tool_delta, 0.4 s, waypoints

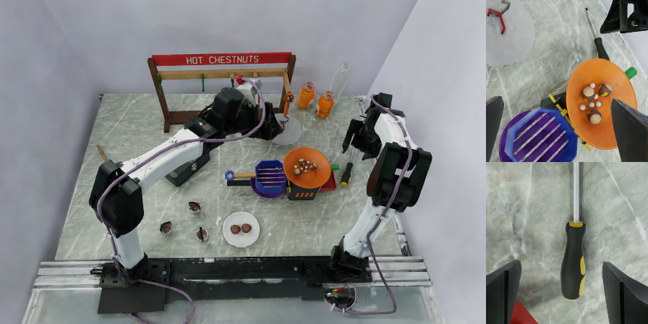R 426 863 572, 10 95 30, 92 2 -38, 64. L 94 690 548, 73 38 57, 68 -48 -55, 88. Camera 953, 3 85 52, 100 -3 0

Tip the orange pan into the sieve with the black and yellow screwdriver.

R485507509497492499501 L518525483491504502501
